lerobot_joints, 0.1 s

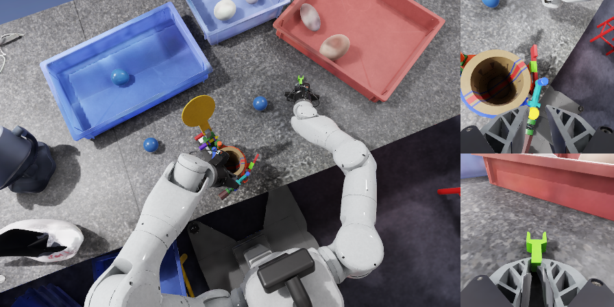R joints -20 -51 -30 -47 129 -17 -27, 637 -479 8, 75 -45 -49, -52 -85 -1, 9. L joints 120 66 -123 -111 -131 37 -25, 346 1 282, -3 -48 -87, -81 -50 30, 17. Camera 191 77 1257, 22 -10 -97, -41 -91 0
{"right_j1.pos": -20.1, "right_j2.pos": -51.2, "right_j3.pos": -30.3, "right_j4.pos": -47.4, "right_j5.pos": 129.0, "right_j6.pos": -17.4, "right_j7.pos": -27.1, "right_grip.pos": 12, "left_j1.pos": 119.6, "left_j2.pos": 65.9, "left_j3.pos": -123.0, "left_j4.pos": -110.6, "left_j5.pos": -131.4, "left_j6.pos": 37.3, "left_j7.pos": -24.9, "left_grip.pos": 22}

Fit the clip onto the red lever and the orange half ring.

{"right_j1.pos": -12.5, "right_j2.pos": -45.3, "right_j3.pos": -32.9, "right_j4.pos": -58.7, "right_j5.pos": 124.5, "right_j6.pos": -14.3, "right_j7.pos": -31.6, "right_grip.pos": 0, "left_j1.pos": 119.6, "left_j2.pos": 65.9, "left_j3.pos": -123.0, "left_j4.pos": -110.6, "left_j5.pos": -131.4, "left_j6.pos": 37.3, "left_j7.pos": -24.9, "left_grip.pos": 23}
